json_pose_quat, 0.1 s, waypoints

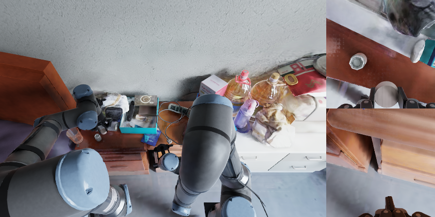R 305 -17 291, 34 13 -93, 29 -96 -3, 0. L 418 314 493, 0 0 -100, 31 -95 0, 35. Camera -98 -43 1299, 64 2 -77, 1 -100 -2
{"right": {"position": [0.305, -0.017, 0.291], "rotation": [0.040, -0.972, -0.144, -0.179], "gripper": 0.000}, "left": {"position": [0.418, 0.314, 0.493], "rotation": [0.001, -0.988, -0.156, -0.002], "gripper": 0.035}}

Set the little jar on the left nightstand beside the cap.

{"right": {"position": [0.304, -0.016, 0.291], "rotation": [0.039, -0.972, -0.143, -0.181]}, "left": {"position": [0.371, 0.356, 0.451], "rotation": [0.001, -0.987, -0.163, -0.002], "gripper": 0.000}}
